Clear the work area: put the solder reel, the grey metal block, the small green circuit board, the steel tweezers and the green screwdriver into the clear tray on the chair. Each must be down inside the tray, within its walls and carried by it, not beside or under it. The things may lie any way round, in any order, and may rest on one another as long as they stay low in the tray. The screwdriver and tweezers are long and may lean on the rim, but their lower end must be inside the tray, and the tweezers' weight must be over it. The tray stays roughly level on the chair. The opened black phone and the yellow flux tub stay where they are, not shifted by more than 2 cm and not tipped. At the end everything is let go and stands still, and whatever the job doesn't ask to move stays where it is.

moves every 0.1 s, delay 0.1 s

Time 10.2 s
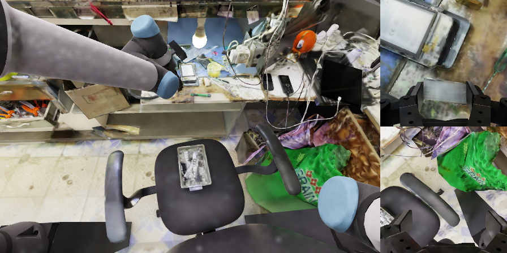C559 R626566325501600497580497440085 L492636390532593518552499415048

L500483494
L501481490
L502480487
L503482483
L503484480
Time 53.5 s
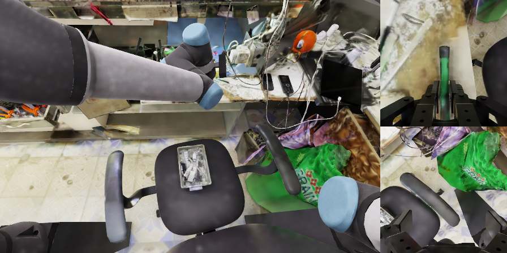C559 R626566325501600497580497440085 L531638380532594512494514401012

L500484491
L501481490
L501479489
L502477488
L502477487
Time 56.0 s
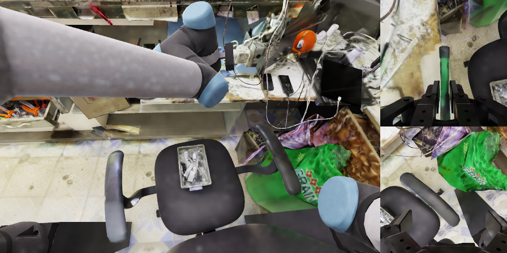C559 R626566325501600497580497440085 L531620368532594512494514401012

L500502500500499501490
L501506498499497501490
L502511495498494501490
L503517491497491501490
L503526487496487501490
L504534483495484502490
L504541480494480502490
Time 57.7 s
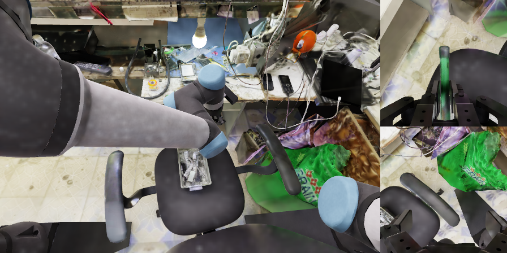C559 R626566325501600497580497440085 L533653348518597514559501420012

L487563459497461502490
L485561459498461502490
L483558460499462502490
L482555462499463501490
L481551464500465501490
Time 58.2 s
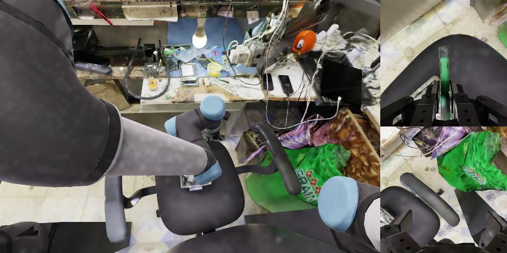C559 R626566325501600497580497440085 L529671335510598517586500450012

L481547466501467500490
L481543469501469500490
L481539471502471500490
L482535475502474500490
L483530478502478500490
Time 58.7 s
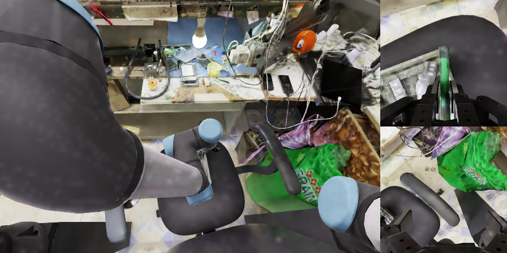C559 R626566325501600497580497440085 L524683326504598520598500482012

L485526482502481500490
L488521485501485500490
L491516489501489500490
L493512493500493500490
L495509496500496500490
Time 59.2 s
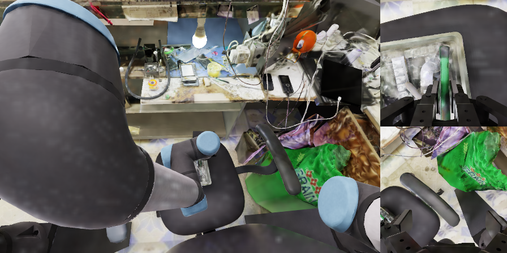C559 R626566325501600497580497440085 L520690321500598522600500501012

L496507497
L497505498
L498505499
L498504499
L499503500
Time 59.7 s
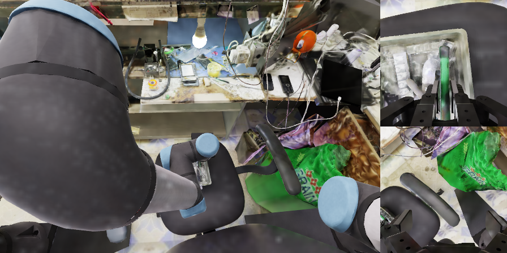C559 R626566325501600497580497440085 L519691320500598522600499504012

hold
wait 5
L501502500
L500506500
L500508500
L500510500
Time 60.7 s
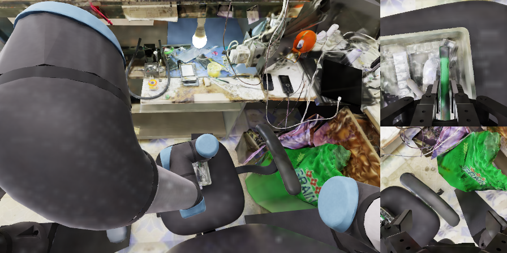C559 R626566325501600497580497440085 L519692320499598522600500503012

L500511500
L500509500
L500507500
L500504500
L500502500500500500514
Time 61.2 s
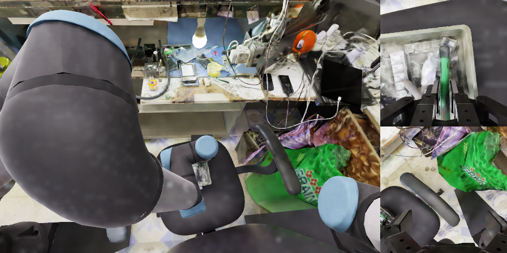C559 R626566325501600497580497440085 L519695320499598522600500503012

L500501500500500500509
L500500500500500500509
L500500500500500500509
hold
hold
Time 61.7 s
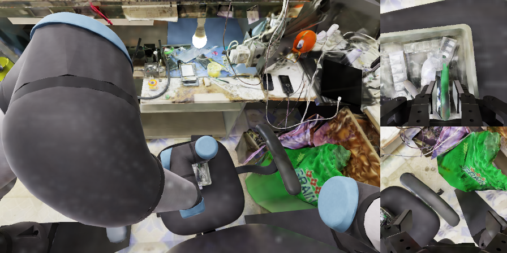C559 R626566325501600497580497440085 L519695320500598522600500503022

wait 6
L500494500
L500488500
L500483500
L500479500
L500482500500500500535
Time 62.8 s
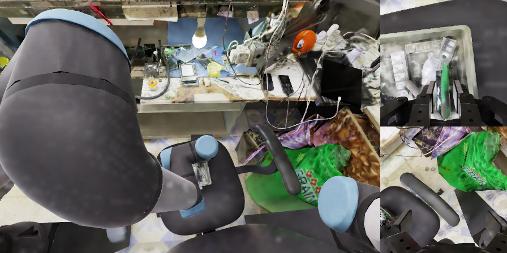C559 R626566325501600497580497440085 L519694320499598522600500503022

L500486500500500500535
L500491500500500500535
L500494500500500500534
L500496500500500500520
L501497500500500500505
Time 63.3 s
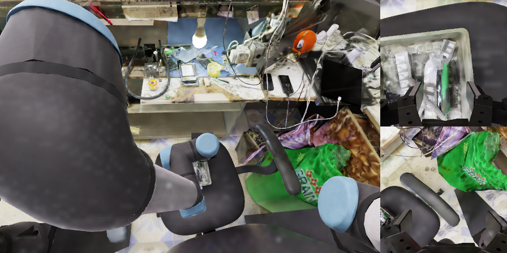C559 R626566325501600497580497440085 L519690320499598522600500503054

L501498500
hold
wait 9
L498498502500501500500
L494490509500503500500
L487478518499506500500
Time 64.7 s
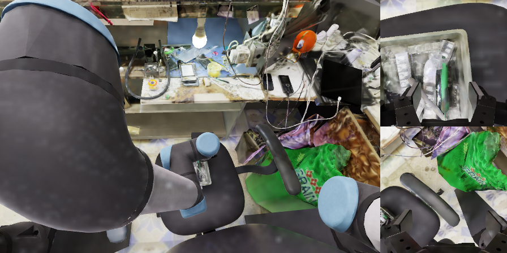C559 R626566325501600497580497440085 L519689320499598522600500503056

L478462530499510500500
L467447540499514500500
L456434549499517499500
L445423554499520499500
L435416556500523499500
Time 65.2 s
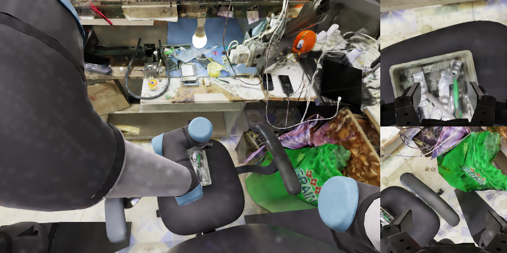C559 R626566325501600497580497440085 L513678329502598521600500492056

L426413556500524499500
L420412552502525499500
L436433538501519499500
L434436534502519499500
L434440529503518499500
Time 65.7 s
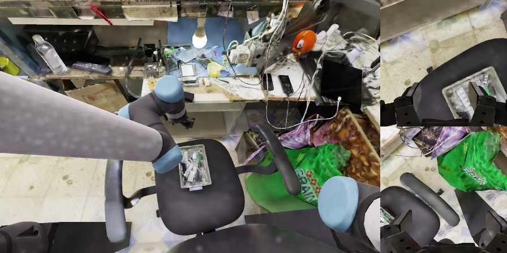C559 R626566325501600497580497440085 L494653345508598520595498468056

L432441526503518499500
L433445522504517499500
L441453517504515500500
L454465511503511500500
L468477506502507500500
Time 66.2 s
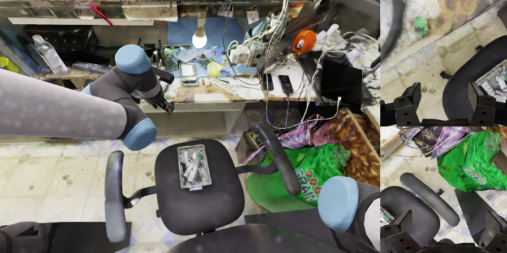C559 R626566325501600497580497440085 L475637353513597522588499452056

L480487503501504500500
L488493501
L493497500
L495499500
L496500500
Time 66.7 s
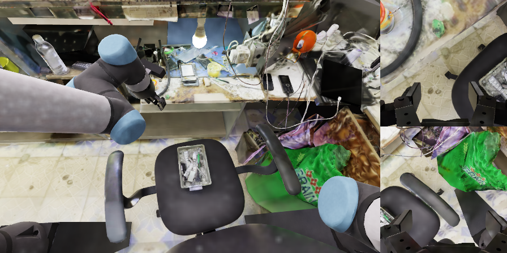C559 R626566325501600497580497440085 L470632354515596522585499448056

L497500500
L498500500
hold
hold
hold
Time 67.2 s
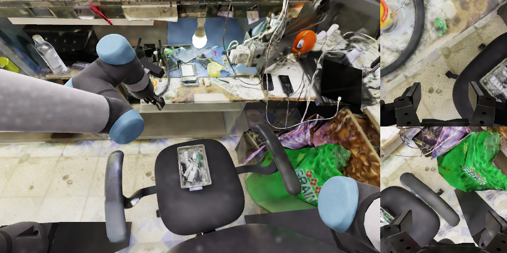C559 R626566325501600497580497440085 L469632354514596522585499448056

hold
L500499505500502500500
L498497517500506500500
L494493535500511500500
L489490552501517500500
L484488564501520500500
L481488566502520500500
L482490556501517500500
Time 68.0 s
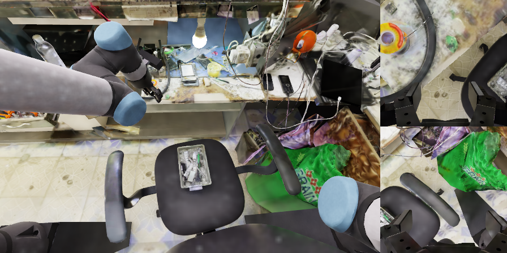C559 R626566325501600497580497440085 L467629365517596521578499438056

L487494539501512500500
L491497524501507500500
L496500513500504500500
L498501506
L500502503
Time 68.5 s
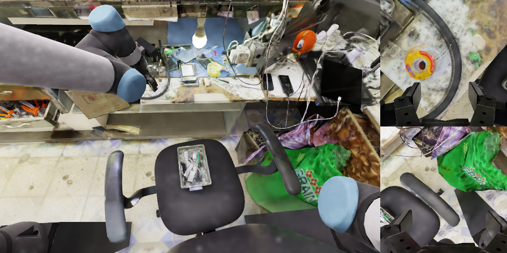C559 R626566325501600497580497440085 L463627376520596520570500429056

L500503502
L500503501
L500502501
hold
hold
